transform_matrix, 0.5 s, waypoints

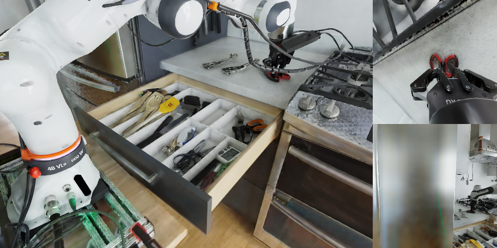R 834 -141 23, 23 -4 -97, -91 35 -23, 32. Camera -57 -524 409, 55 60 -58, 72 -69 -2
matrix: -0.345 -0.910 0.232 0.834 -0.937 0.346 -0.038 -0.141 -0.046 -0.230 -0.972 0.023; gripper: 0.032

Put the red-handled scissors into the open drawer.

matrix: -0.345 -0.911 0.226 0.834 -0.937 0.346 -0.036 -0.141 -0.045 -0.225 -0.973 0.024; gripper: 0.043
